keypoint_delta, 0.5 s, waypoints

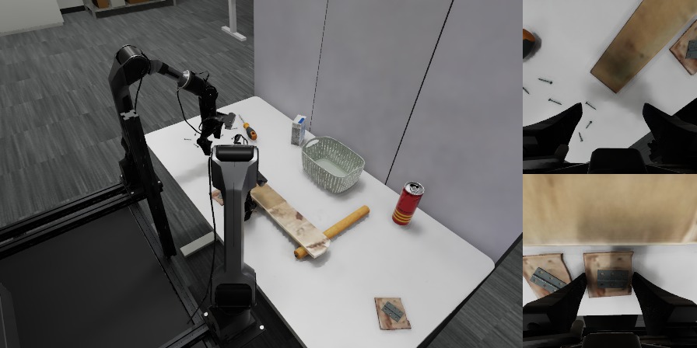R -63 826 747, -1 100 0, 57 1 -82, 72. L -176 762 1014, 1 100 0, -23 0 -97, 99. Camera 840, 0 67 74, 100 -1 0

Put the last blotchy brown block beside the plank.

R503495498494501509510500491 L500500500499500495501500504
